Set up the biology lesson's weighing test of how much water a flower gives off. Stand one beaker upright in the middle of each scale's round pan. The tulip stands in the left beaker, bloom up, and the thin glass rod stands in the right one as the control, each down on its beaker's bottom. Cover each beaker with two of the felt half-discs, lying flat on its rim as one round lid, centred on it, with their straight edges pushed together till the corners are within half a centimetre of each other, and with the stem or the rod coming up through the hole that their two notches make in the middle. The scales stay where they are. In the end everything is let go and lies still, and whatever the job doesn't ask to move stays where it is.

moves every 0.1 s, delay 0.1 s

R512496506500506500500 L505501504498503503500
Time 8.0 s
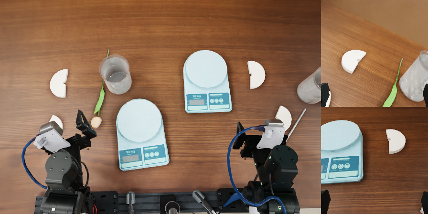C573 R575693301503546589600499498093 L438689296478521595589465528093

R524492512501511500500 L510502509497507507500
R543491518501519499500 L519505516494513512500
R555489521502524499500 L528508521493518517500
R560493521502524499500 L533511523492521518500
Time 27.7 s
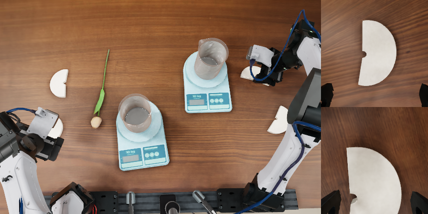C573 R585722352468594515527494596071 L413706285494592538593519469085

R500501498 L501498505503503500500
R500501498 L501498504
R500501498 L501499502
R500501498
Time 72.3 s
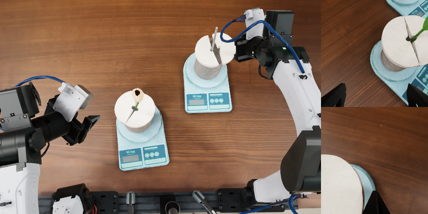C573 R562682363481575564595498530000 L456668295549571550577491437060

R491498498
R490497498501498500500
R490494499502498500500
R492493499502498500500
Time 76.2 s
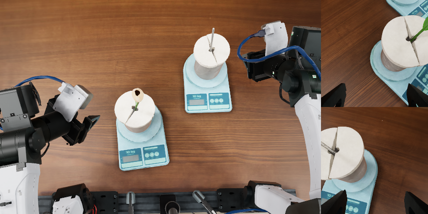C573 R567666343480573566595498531059 L456668295549571550577491437060

hold
hold
hold
hold
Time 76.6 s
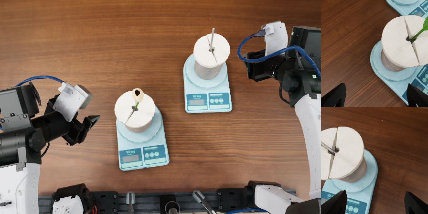C573 R567666343480573566595498531059 L456668295549571550577491437060

done
